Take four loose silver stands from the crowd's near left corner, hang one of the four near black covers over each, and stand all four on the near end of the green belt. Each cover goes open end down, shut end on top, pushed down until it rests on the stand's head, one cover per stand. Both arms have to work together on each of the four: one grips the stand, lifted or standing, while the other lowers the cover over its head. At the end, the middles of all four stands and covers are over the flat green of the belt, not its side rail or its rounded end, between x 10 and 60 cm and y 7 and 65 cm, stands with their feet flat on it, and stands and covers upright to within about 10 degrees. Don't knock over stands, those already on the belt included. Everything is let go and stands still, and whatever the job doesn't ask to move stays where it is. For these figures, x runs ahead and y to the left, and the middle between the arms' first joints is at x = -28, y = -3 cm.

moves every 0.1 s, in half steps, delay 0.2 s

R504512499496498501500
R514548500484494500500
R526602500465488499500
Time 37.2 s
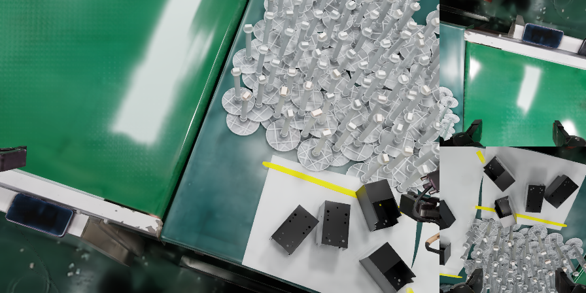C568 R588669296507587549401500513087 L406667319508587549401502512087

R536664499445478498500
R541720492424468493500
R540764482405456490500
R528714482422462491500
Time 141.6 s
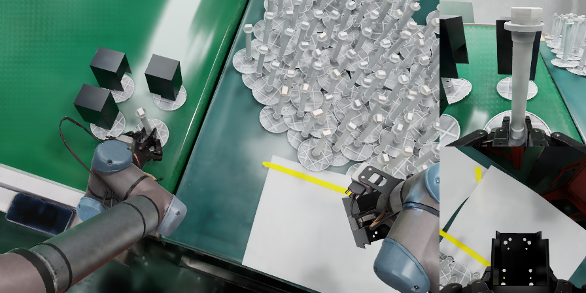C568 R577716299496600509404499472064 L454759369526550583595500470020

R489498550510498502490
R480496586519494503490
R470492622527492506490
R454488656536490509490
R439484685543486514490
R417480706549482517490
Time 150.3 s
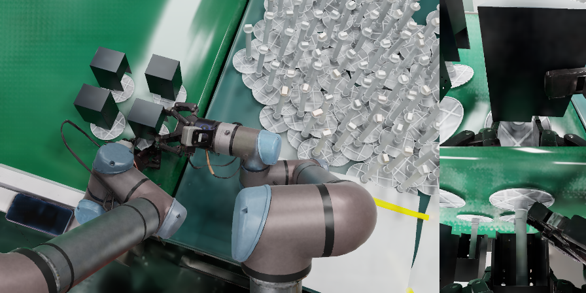C568 R455742367406517530470503405064 L452764365525556579595500470043

R497498496498500502524 L495492481
R498498498498500500524 L495492481498500500500
R498494500500500500522 L495492479
R500492500500500500507 L495492479
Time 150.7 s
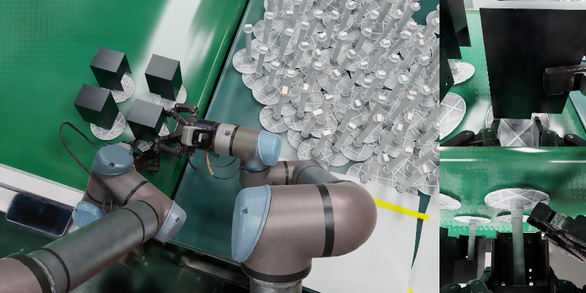C568 R455742366406517530470500405073 L451763362524557578595500470043

R502482500 L495492479
R506472499 L495492479
R508464497 L495490479
R510458497 L495490479498500500500
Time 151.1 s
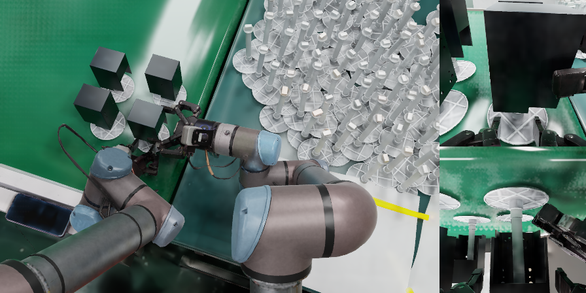C568 R455742366406517530470499405087 L450763360524558578595500470043

R512454496 L495488479
R512454498 L495488481
R512452498 L495486481
R512454498 L495484482
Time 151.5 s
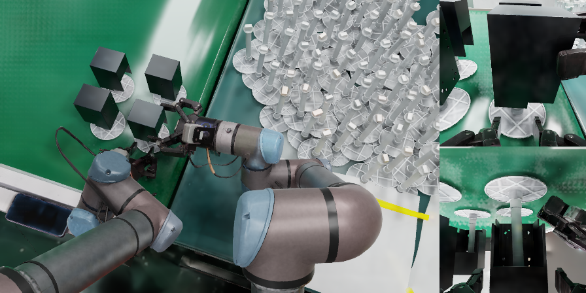C568 R456737365406517530470499405087 L450762357524558577595500470043

R510464499 L496486486
R508464499 L498486488
R508466499 L498488488
R508468499 L499488490
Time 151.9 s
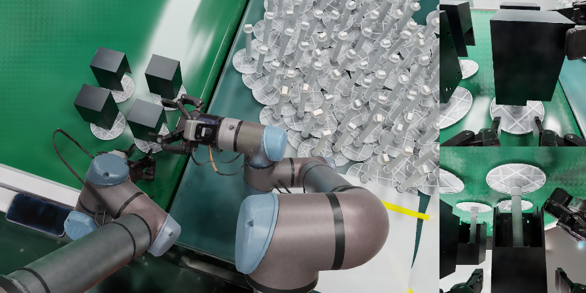C568 R457732365406517530470499405087 L449760355524559577595500470043

R508466497 L498484488500500500540
R510462497 L496480488500500500540
R510458497 L496474486500500500540
R512456496 L496468486500500500540
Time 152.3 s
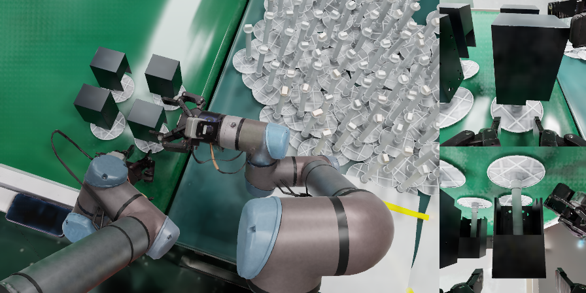C568 R458729365406517530470499405087 L449759354524559577595500470043

R510460499 L498464488500500500532
R508466499 L498460488500500500517
R506476499 L499468490
R504482499 L499472494
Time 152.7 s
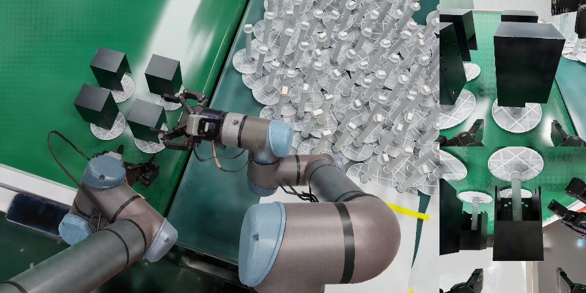C568 R459724365406517530470499405087 L448755352524559577595500470083

R502488500 L501480496
R502492500 L502486498
R502494500 L502490498
R502496500 L502494500
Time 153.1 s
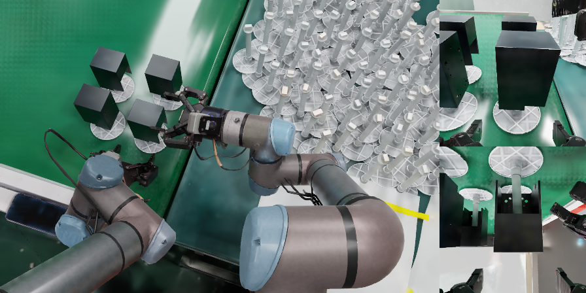C568 R460722364406517530470499405087 L448752352524559577595500470087

L502494500
L502496500
hold
hold
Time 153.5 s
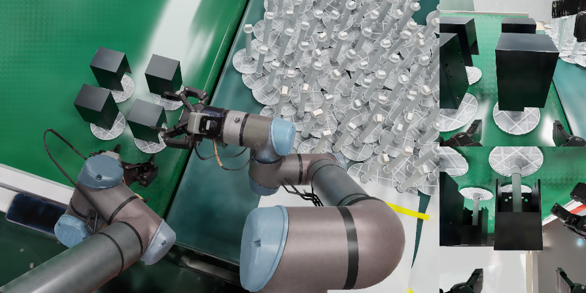C568 R460722364406517530470500405087 L448751351524559577595500470087

hold
hold
hold
hold
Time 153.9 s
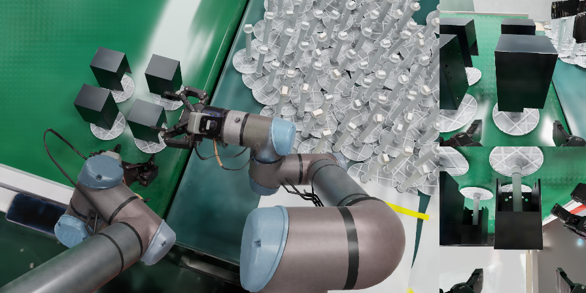C568 R460721364406517530470500405087 L448751351524559577595500470087

hold
hold
hold
hold
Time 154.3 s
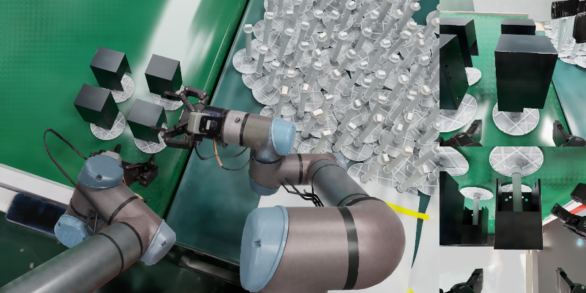C568 R460721364406517530470500405087 L448751351524559577595500470087

hold
hold
hold
hold
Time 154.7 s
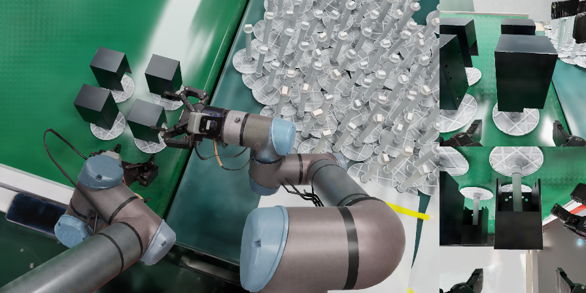C568 R460721364406517530470500405087 L448751351524559577595500470087

done
